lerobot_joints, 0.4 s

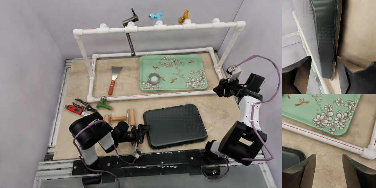R joints -35 74 54 -25 -46 -34, 326 -401 180, 81 30 -50, 34 -94 -2, 46. L joints -51 103 9 66 30 105, 170 7 29, 9 -91 -41, -4 41 -91, 45. Camera -155 42 971, 51 -2 -86, -7 -100 -2
{"right_j1.pos": -34.6, "right_j2.pos": 73.6, "right_j3.pos": 53.9, "right_j4.pos": -25.4, "right_j5.pos": -45.9, "right_j6.pos": -34.4, "right_grip.pos": 51, "left_j1.pos": -51.0, "left_j2.pos": 102.7, "left_j3.pos": 9.3, "left_j4.pos": 65.5, "left_j5.pos": 30.0, "left_j6.pos": 105.1, "left_grip.pos": 50}

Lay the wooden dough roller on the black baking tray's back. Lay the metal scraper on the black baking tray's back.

{"right_j1.pos": -34.6, "right_j2.pos": 73.9, "right_j3.pos": 53.9, "right_j4.pos": -25.5, "right_j5.pos": -45.0, "right_j6.pos": -34.9, "right_grip.pos": 51, "left_j1.pos": -46.8, "left_j2.pos": 88.3, "left_j3.pos": 5.7, "left_j4.pos": 53.1, "left_j5.pos": 32.6, "left_j6.pos": 105.0, "left_grip.pos": 51}
